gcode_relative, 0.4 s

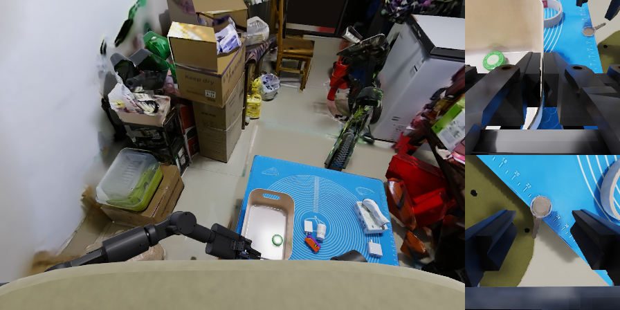R 225 -220 61, -1 0 -100, 51 -86 0, 52. L 355 -84 113, -11 -76 -64, -97 22 -10, 3. Base. Camera 121 0 969, 64 0 -77, 0 -100 0

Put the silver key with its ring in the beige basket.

T1 G91 G1 X1.5 Y1.6 Z-24.0 A-0.2 B0.0 C0.2 S45.7
T2 G91 G1 X0.0 Y0.0 Z0.0 A0.0 B0.0 C0.0 S0.0
